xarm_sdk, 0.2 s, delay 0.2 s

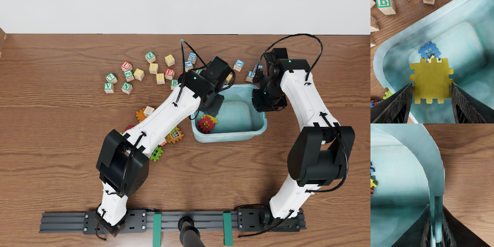R 363 -244 103, -2 1 -100, 6 -100 -1, 13. L 361 -54 144, 25 -22 -94, -46 -88 9, 50. Camera 20 37 893, 35 -2 -94, -1 -100 2
right.set_servo_cartesian([363.4, -244.4, 103.2, -179.3, 0.8, 3.5])
right.set_gripper_position(109)
left.set_servo_cartesian([361.1, -54.0, 143.8, 174.8, -18.6, -26.0])
left.set_gripper_position(420)

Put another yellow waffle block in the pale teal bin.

right.set_servo_cartesian([363.3, -244.3, 103.3, -179.3, 0.9, 3.5])
right.set_gripper_position(48)
left.set_servo_cartesian([360.8, -60.2, 152.7, 174.7, -19.7, -25.7])
left.set_gripper_position(320)
